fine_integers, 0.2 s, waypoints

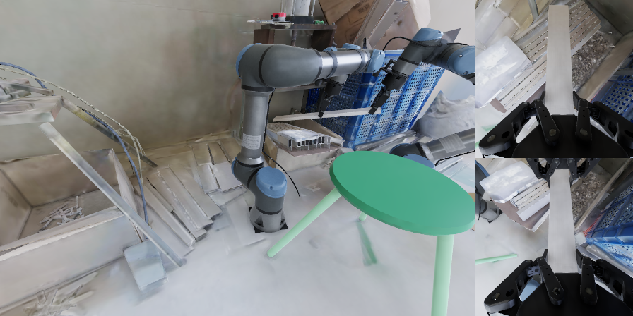R 232 -224 372, 18 21 -96, 77 -64 0, 60. L 370 -66 314, 11 14 -98, 76 -65 -1, 60. Camera -537 519 667, 83 -12 -54, -15 -99 0
23222,-22409,37248,-27212,-12673,-3781,5951,37045,-6589,31397,-27673,-12828,-2477,5954

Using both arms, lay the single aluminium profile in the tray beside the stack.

23686,-22487,36799,-27659,-11842,-3837,1981,38308,-7567,30912,-28113,-12024,-2506,1904
